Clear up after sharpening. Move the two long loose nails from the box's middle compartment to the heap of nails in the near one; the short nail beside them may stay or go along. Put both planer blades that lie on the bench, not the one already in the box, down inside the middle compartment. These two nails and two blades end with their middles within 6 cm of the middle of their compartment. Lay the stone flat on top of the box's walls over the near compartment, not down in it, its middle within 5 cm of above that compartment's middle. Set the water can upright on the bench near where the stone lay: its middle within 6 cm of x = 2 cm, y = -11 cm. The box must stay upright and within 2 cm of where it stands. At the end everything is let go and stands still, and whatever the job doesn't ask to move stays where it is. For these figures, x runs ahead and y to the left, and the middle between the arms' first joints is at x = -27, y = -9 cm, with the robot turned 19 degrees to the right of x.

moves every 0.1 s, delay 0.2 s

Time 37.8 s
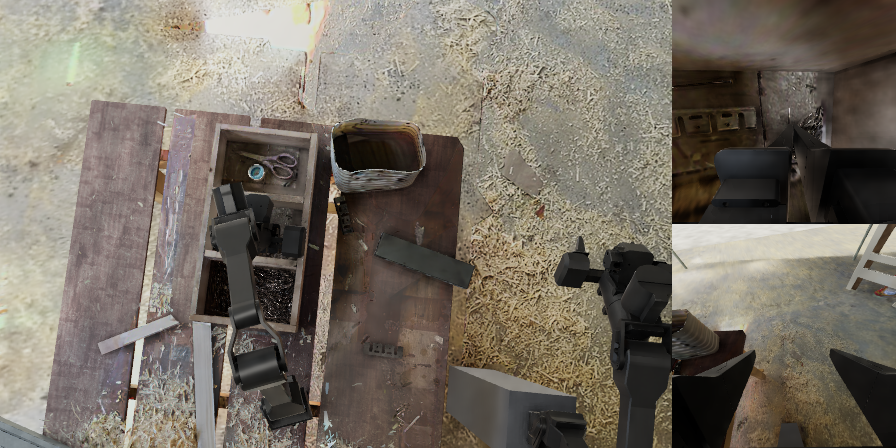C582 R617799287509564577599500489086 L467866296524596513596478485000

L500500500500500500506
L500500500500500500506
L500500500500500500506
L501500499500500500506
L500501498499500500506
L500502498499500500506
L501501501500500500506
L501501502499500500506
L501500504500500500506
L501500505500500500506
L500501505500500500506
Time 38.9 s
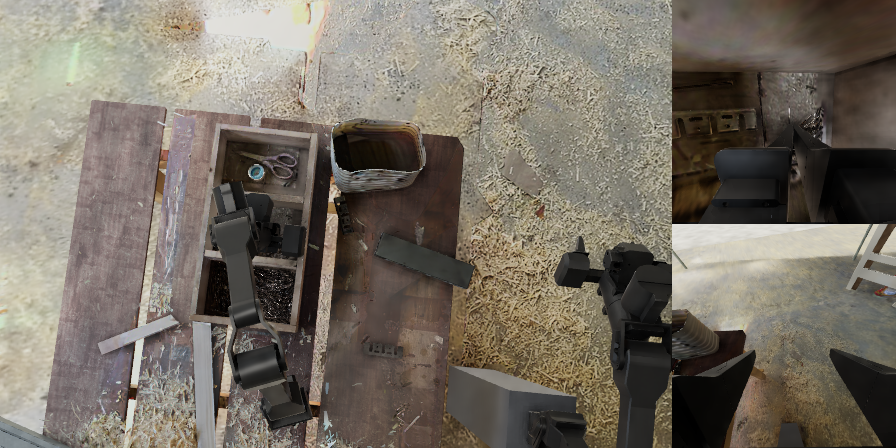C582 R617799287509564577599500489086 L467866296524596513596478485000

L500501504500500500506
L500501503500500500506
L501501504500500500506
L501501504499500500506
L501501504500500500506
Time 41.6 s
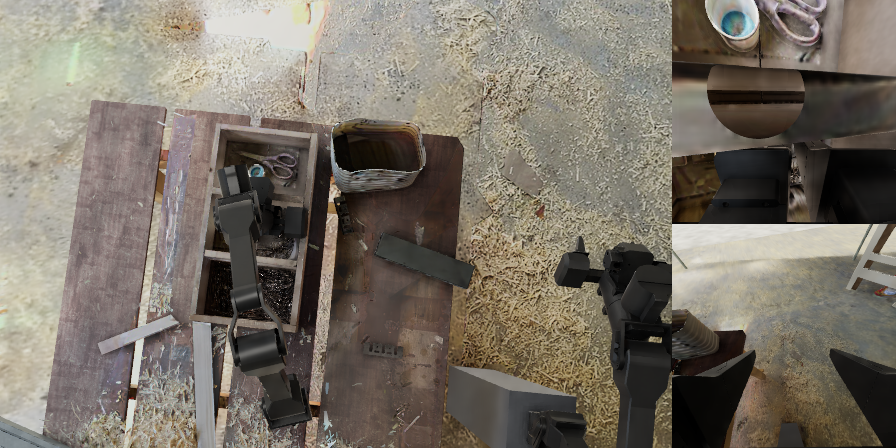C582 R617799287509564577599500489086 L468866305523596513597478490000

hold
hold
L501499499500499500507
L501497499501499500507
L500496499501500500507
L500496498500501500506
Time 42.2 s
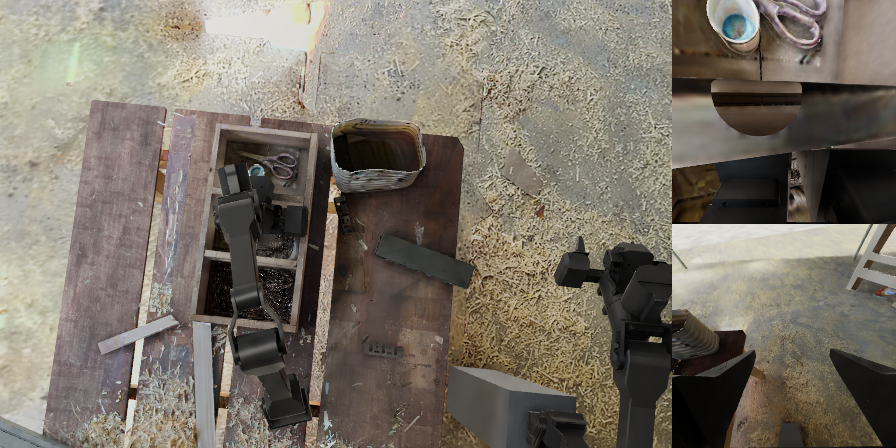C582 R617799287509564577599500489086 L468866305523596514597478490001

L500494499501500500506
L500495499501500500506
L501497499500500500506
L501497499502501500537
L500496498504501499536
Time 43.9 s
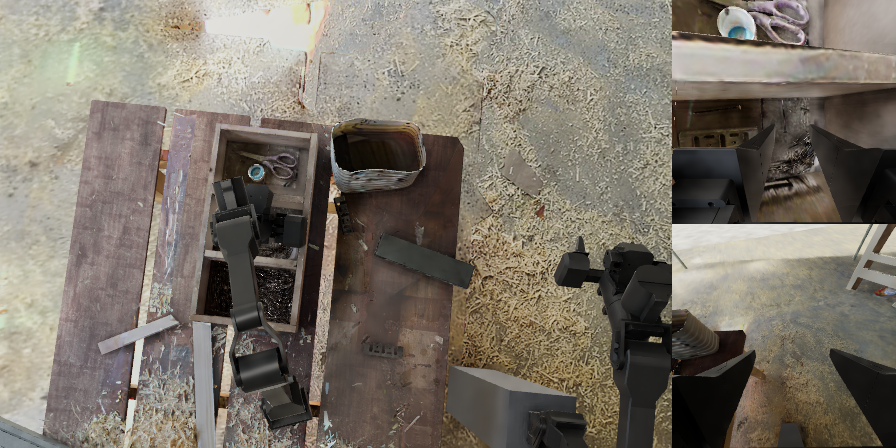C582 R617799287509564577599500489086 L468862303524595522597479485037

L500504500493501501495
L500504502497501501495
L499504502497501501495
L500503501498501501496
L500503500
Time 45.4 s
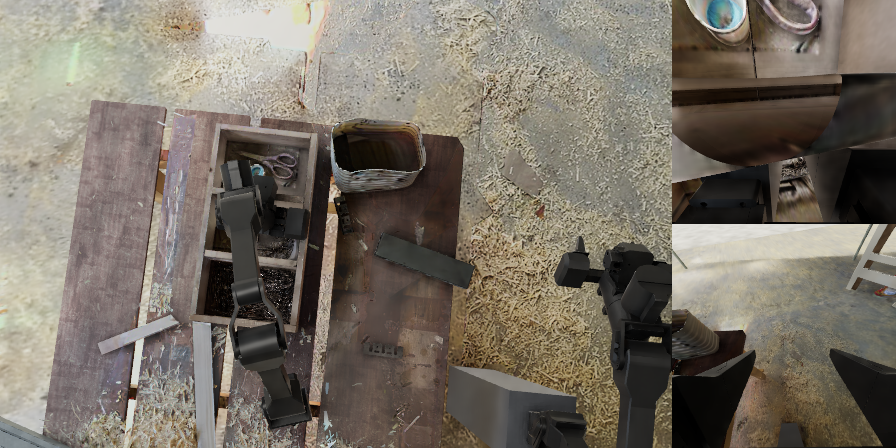C582 R617799287509564577599500489086 L468867303521598506597480485016

L500503500
L500500500
hold
hold
hold
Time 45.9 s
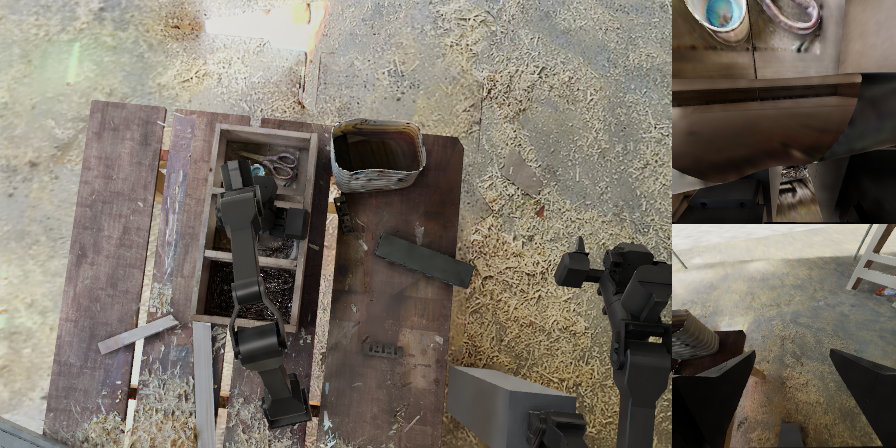C582 R617799287509564577599500489086 L468867303521598506597480485016

L499501500
L499502500
L499503500
L498503500
L499502500500500500495
L499502500500500500495
L500502500500500500495
L501502499
L501502499
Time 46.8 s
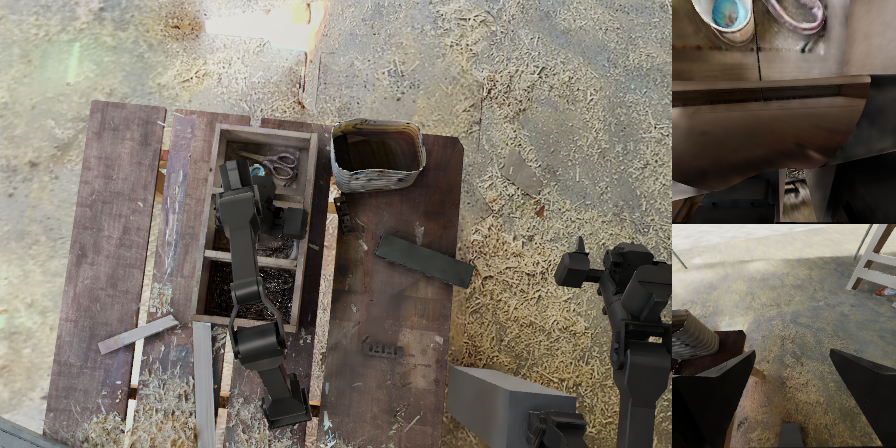C582 R617799287509564577599500489086 L467867303520598506597481485008

L502501500
L501502500
L500502499
hold
L502502499
L502502499
L502501499
L501502500
hold
L502502499
L501502499500500500495
L501502499500500500495
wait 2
L502501499
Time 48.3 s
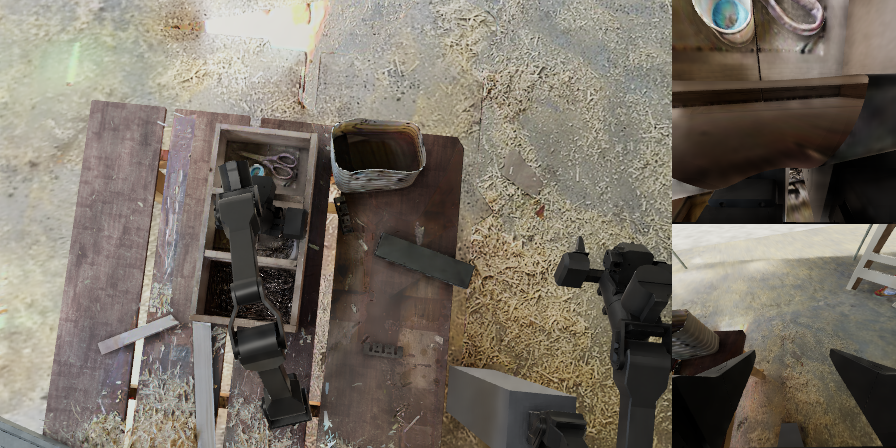C582 R617799287509564577599500489086 L467867304521598507597481485002

L502502499
L502502499
hold
L501502499
hold
L502501500
L501502499
L501502499
hold
L501496499
L501490497
L501485497
L499482498
L500489499
L499496500
hold
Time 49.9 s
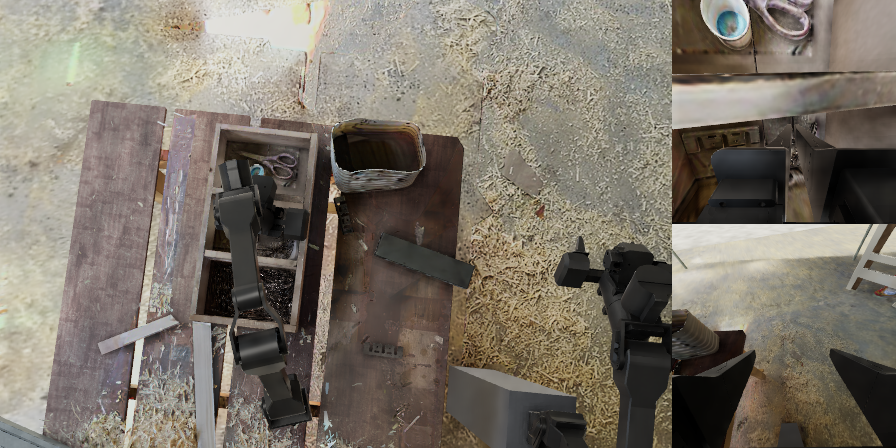C582 R617799287509564577599500489086 L468862302521598506597480484002

hold
L500488498
L500476495
L499459496
L500451496
L496455482500500502500
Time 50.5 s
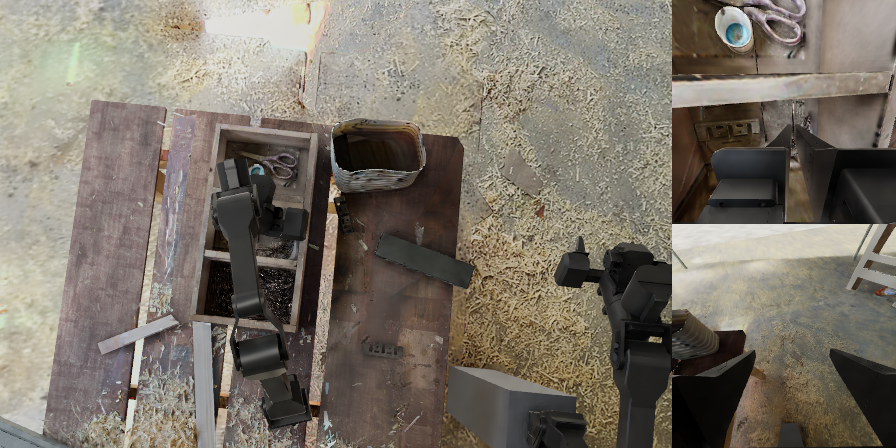C582 R617799287509564577599500489086 L468855301521598506597480485002

L492465467500499505500
L492483470500499505500
L495494480500499504500
L497501485
L496500485500499503500
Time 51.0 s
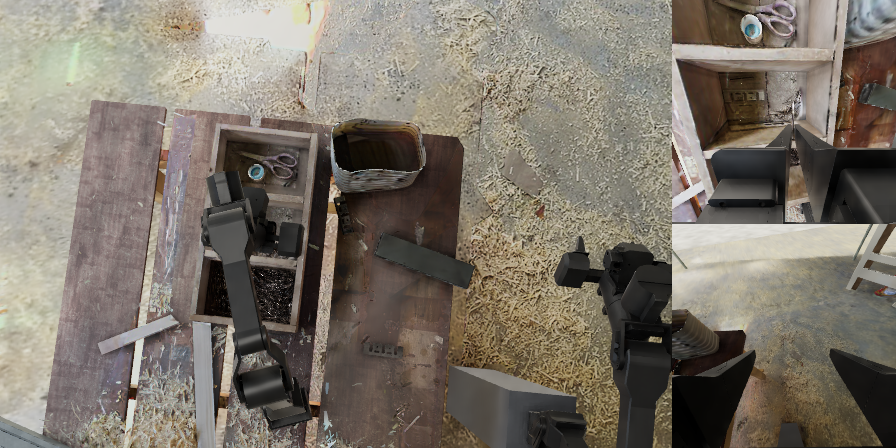C582 R617799287509564577599500489086 L466838291516599506598485486002

L496500485
L496500485500499503500
L496500486
L497501488500500502500
L497500488500500502500
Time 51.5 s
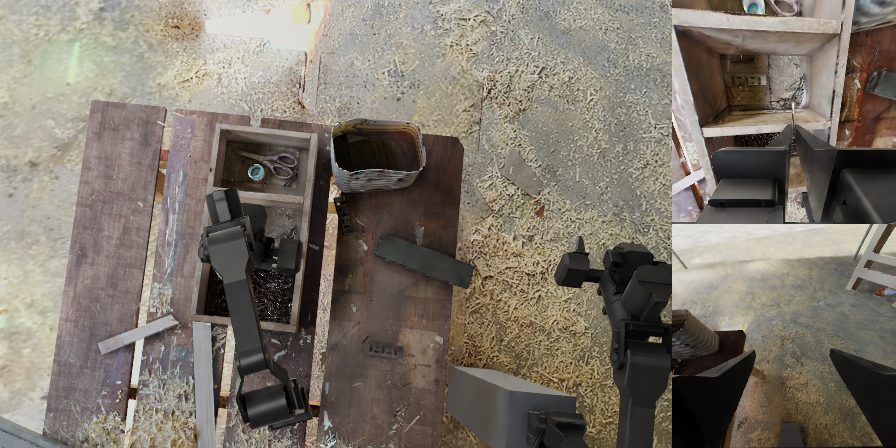C582 R617799287509564577599500489086 L464838284512599506599489487002

L496500487500499503500
L496500486500499503500
L497500485500499503500
L496500485
L496501485500500502500
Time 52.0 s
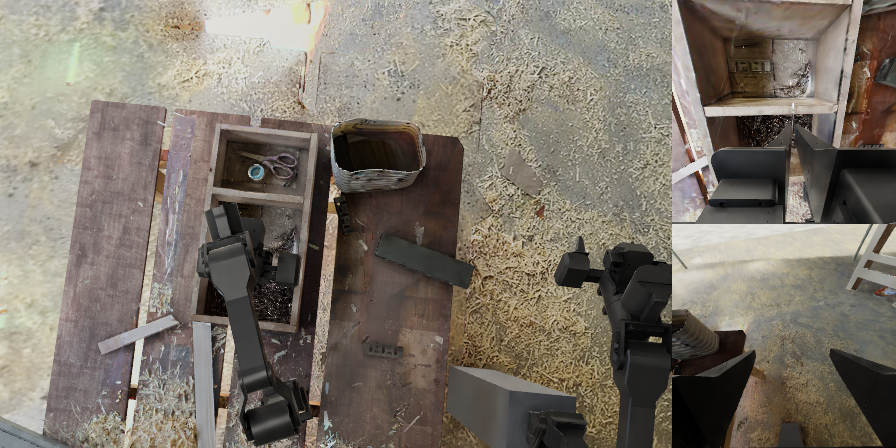C582 R617799287509564577599500489086 L462838277507600506599493488002

L496501486500500503500
L497500488
L497503490500499502500
L497507489
L497509489500500502500
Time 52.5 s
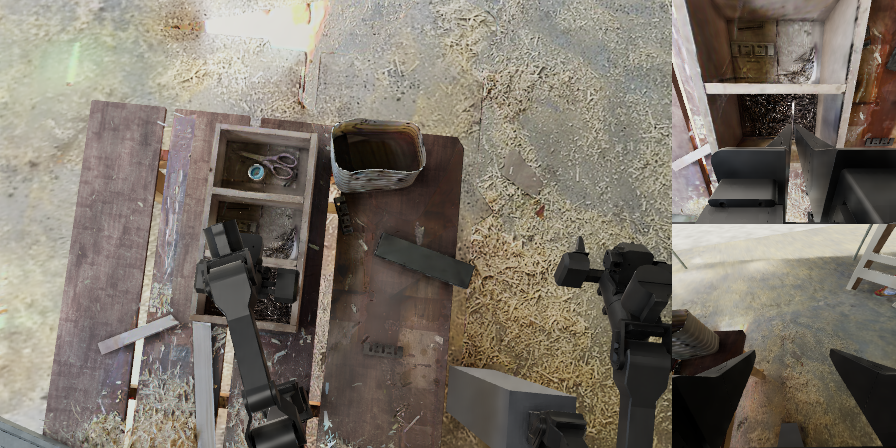C582 R617799287509564577599500489086 L461839271504600506599497489002

L496509489500500503500
L497509489
L497509488500499502500
L497508490
L498511494
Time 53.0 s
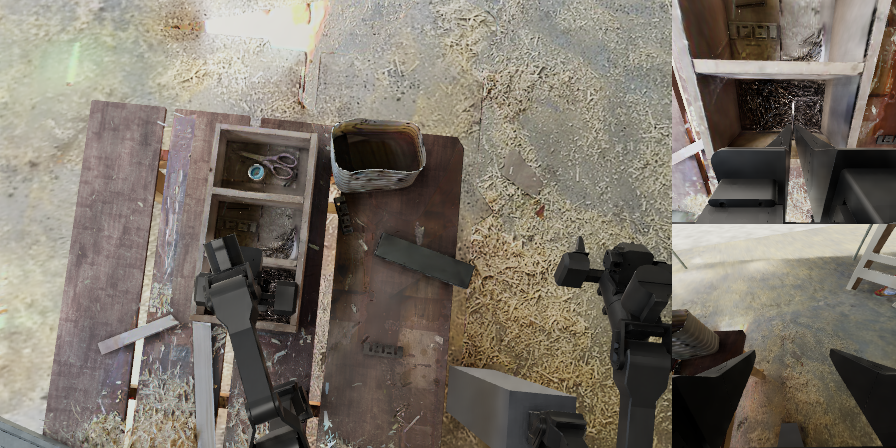C582 R617799287509564577599500489086 L460843265500600506599500489002

L499514498
L500515500
L499513501
L499512500
L500511500
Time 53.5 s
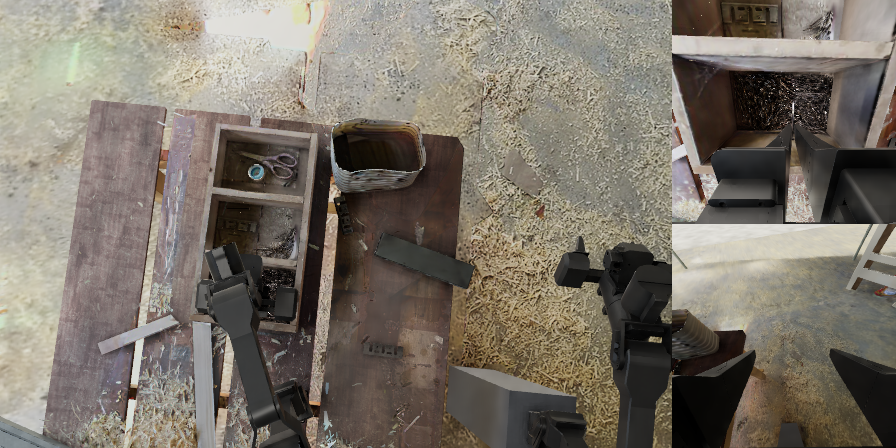C582 R617799287509564577599500489086 L459849263500600506600501490002

L500510500
L500509500
L499508501
L500506500
L500505500
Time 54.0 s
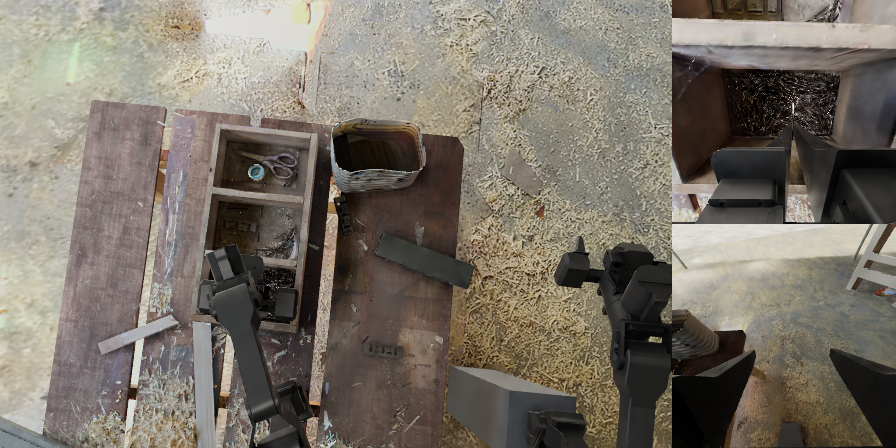C582 R617799287509564577599500489086 L459854263500600506599501490002

L500505500
L500506500
L500505500
L500505500
L499505500
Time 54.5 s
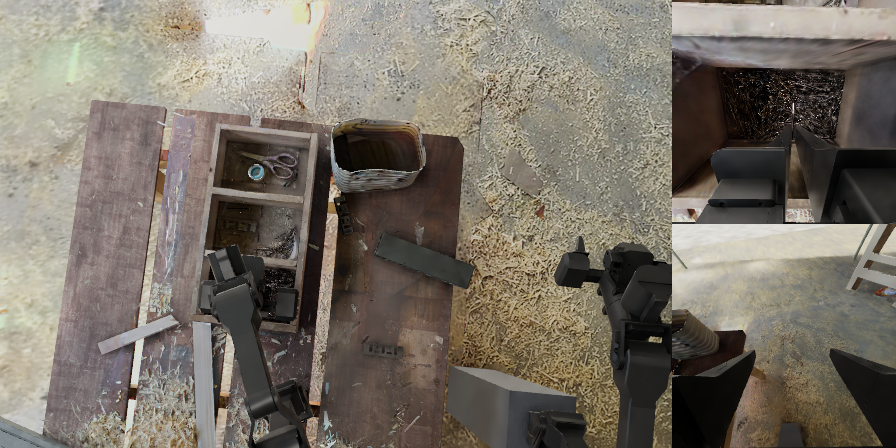C582 R617799287509564577599500489086 L459857263500600506599501490002

L499504501
L500504501
L500505500
L500505500
L500505500
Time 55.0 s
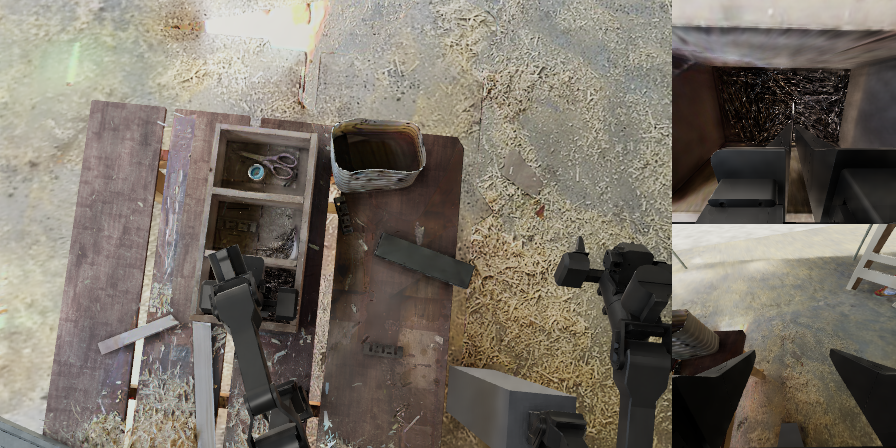C582 R617799287509564577599500489086 L459859263500600506599501490002

L500504501
L500504500
L499503500
hold
hold
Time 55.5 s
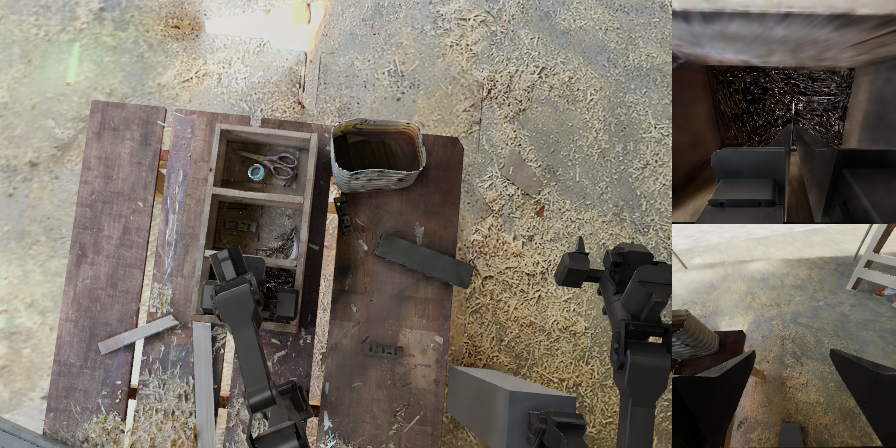C582 R617799287509564577599500489086 L459861263500600506599501490002

hold
hold
L500500500500500501514
L500500500500500501514
L500500500500500500512
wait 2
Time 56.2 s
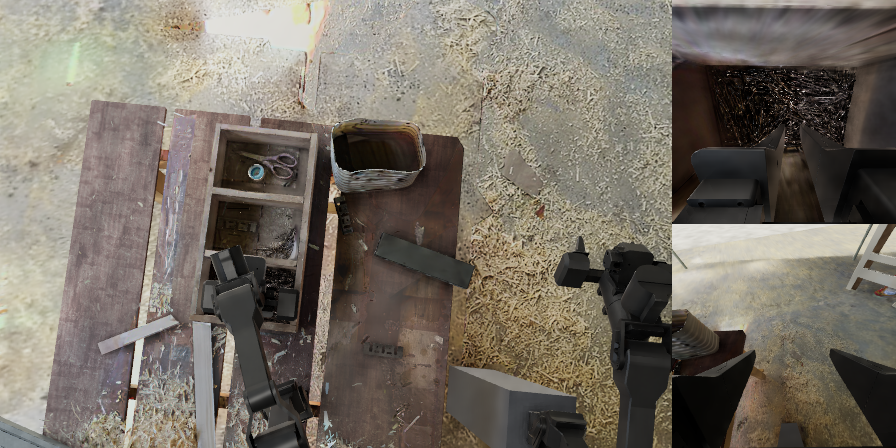C582 R617799287509564577599500489086 L459862263499600506599502489017

hold
L499487504502500502500
L499474508504501504500
L497467517509502509505
L495466524512502513505
L494466528514502515508
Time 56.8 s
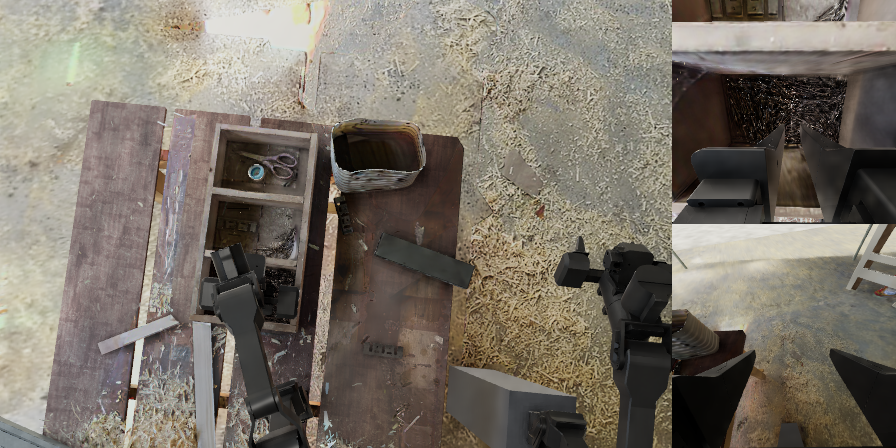C582 R617799287509564577599500489086 L459855265495599510599506489017

L495467528514502515506
L495467528513502515509
L495466528513503515506
L494469525512502513508
L495473523511502512505
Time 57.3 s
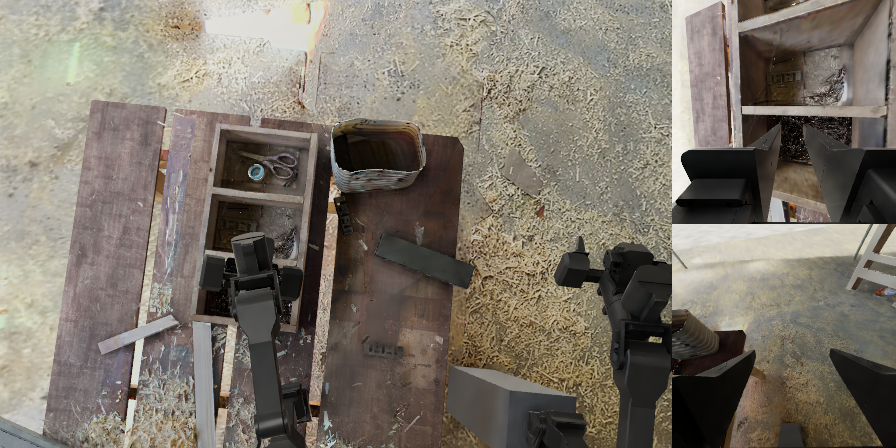C582 R617799287509564577599500489086 L456839279472590533594533489027

L498484513507501507500
L499494504502501502500
hold
hold
hold
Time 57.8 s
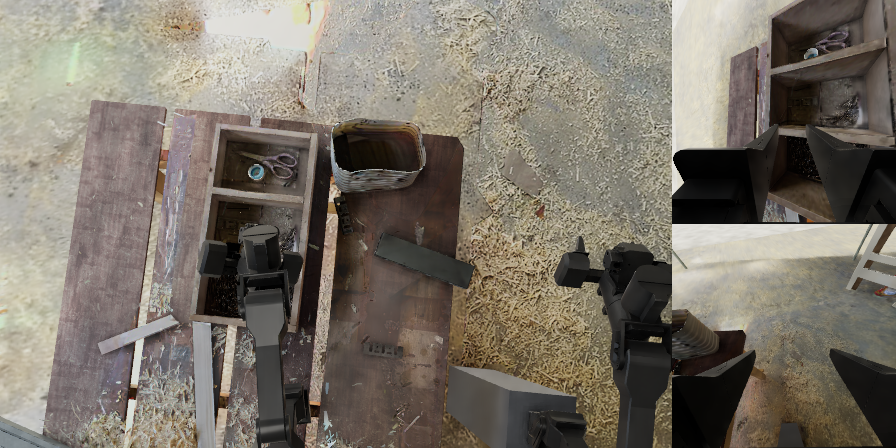C582 R617799287509564577599500489086 L454831286462581544588546491031

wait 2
L499504506
L497516521
L494530537
L492541546
L491547545
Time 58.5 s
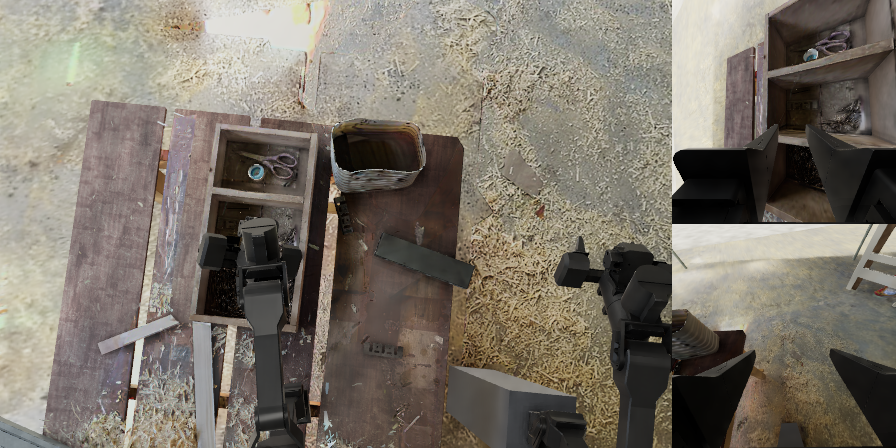C582 R617799287509564577599500489086 L454835292462582544588546491031

L492545536
L495530522
L498512509
L500502503
hold
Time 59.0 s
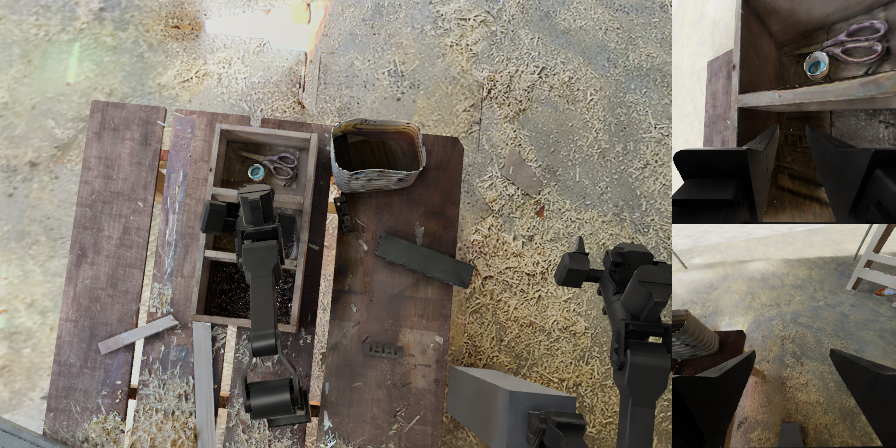C582 R617799287509564577599500489086 L450854308462582543588546491031

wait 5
L498501500
L498504500499499500500
L498505501
L498505502
L498502501
L498502501
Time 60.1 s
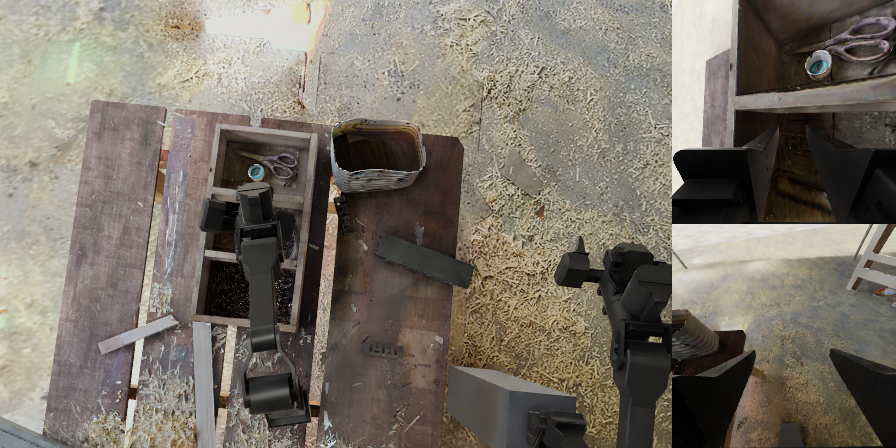C582 R617799287509564577599500489086 L450856309462582543588546491031

L499504501
L499504502
L498505501499500500500
L498503501
L499503501
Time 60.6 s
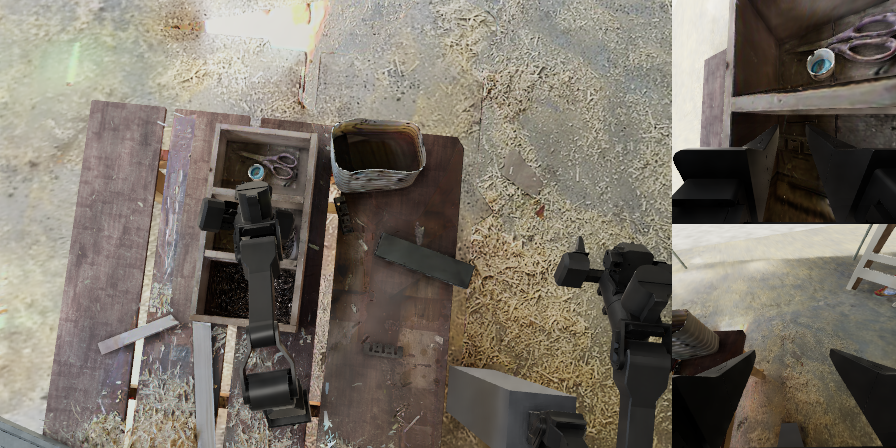C582 R617799287509564577599500489086 L449857309461582543588546491031

L499503501499499500500
L498504501
L497504502
L498502502
L498502502
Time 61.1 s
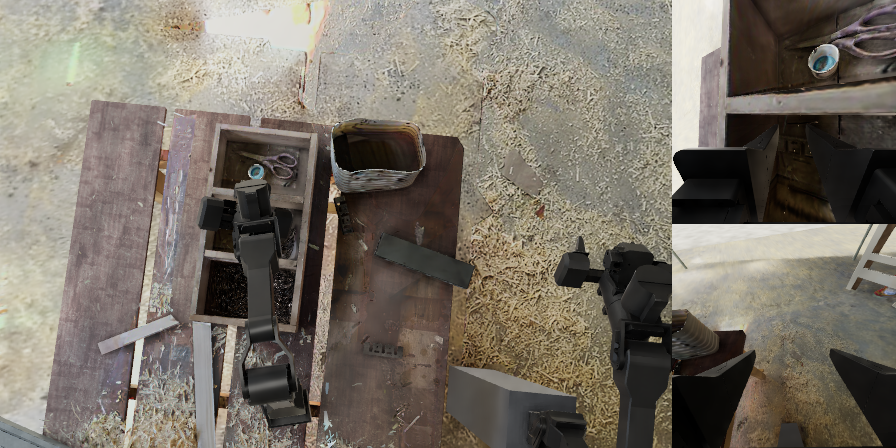C582 R617799287509564577599500489086 L448859310461582541588546491031

L498503502
L498504501500500501500
L498504501
L499503501
L499503501
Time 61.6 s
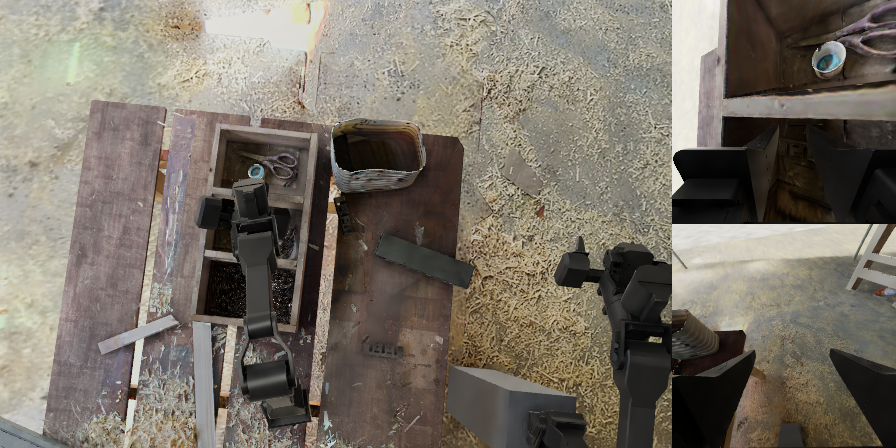C582 R617799287509564577599500489086 L447860311461582541588546492031

L499504500
L499504500499499500500
L500505500
L499504501
L500503501
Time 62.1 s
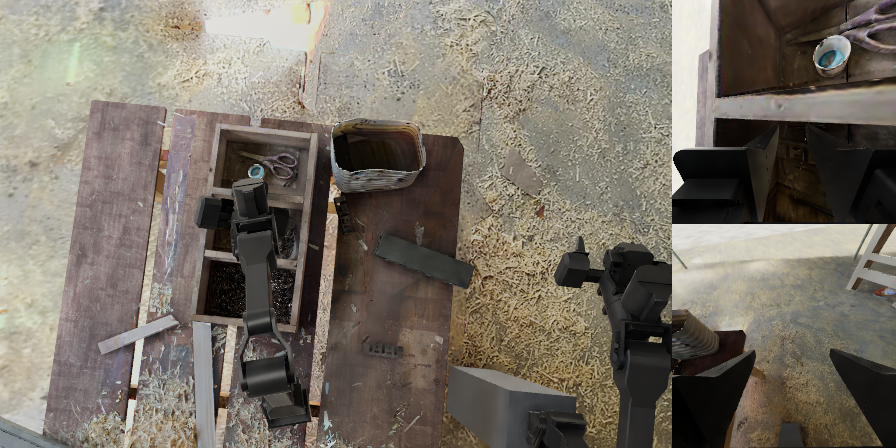C582 R617799287509564577599500489086 L446862311460582540588547492031

L500504500
L500503500
L500503499
L500503499
L500503499
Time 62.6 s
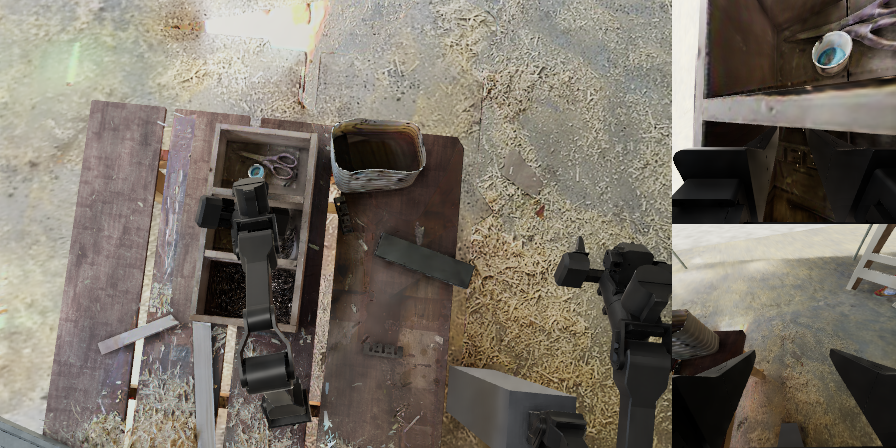C582 R617799287509564577599500489086 L446864311460582540588547492031

L499503500
L500503500
L500503500
L500503500
L500503499
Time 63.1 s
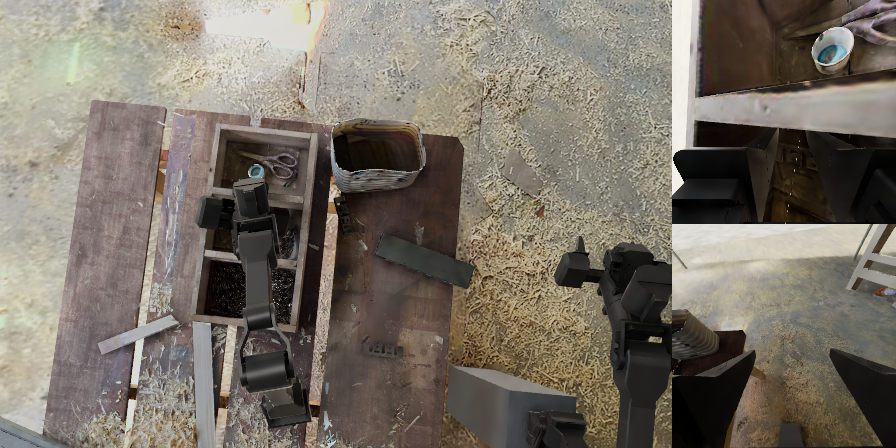C582 R617799287509564577599500489086 L446865311460582540588547492031

L501504499
L500500500
L500500500
hold
hold
